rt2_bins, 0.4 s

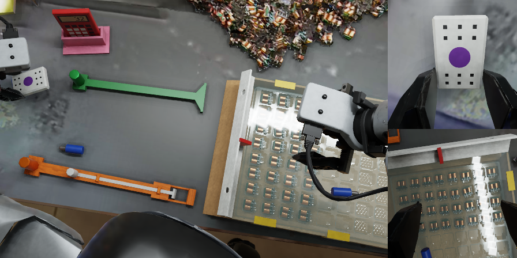R 296 -65 143, -9 49 -87, 98 18 -1, 78. L 167 407 40, 19 -25 -95, -74 -67 2, 42. Camera 100 17 724, 20 11 -97, 47 -88 0

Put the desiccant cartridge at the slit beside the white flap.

0 140 122 128 127 129 131 0 119 113 131 108 113 99 160
